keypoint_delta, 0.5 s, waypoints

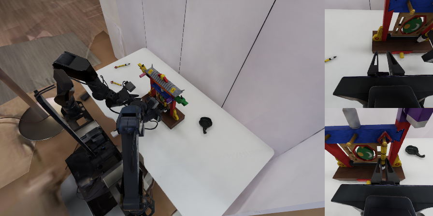R 7 782 545, 74 25 63, 65 0 -76, 11. L -140 788 619, 64 53 56, 66 0 -75, 25. Camera 900, 0 82 57, 100 0 0

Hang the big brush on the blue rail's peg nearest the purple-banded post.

R502502501507500491492500509 L500500500497500503503500497
